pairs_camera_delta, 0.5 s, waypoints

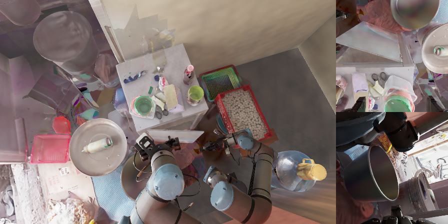R 218 244 1305, -90 35 26, -40 -47 -79, 0. L -40 118 794, -14 -20 97, -96 28 -8, 88. Camera 1705, 0 -26 -96

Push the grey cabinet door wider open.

R: position x=+31 y=-83 z=-48 rotation rx=+8.6 ry=-5.8 rz=+7.2 grip=+1
